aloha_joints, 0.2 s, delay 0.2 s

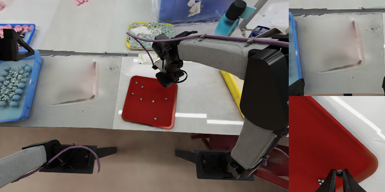R joints 34 121 87 -57 0 0, 321 -94 44, -2 -1 -100, 56 -83 0, 8. L joints 13 73 89 -78 5 12, 273 361 315, 47 3 -88, 1 -100 -2, 90. Camera 54 -5 577, 36 3 -93, 3 -100 -1
[0.234, 1.282, 1.557, -1.360, 0.088, 0.213, 1.00, 0.588, 2.118, 1.513, -0.990, -0.003, -0.003, 0.09]

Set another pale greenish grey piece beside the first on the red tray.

[0.234, 1.282, 1.557, -1.360, 0.088, 0.213, 1.00, 0.615, 2.046, 1.373, -0.906, -0.006, -0.009, 0.04]
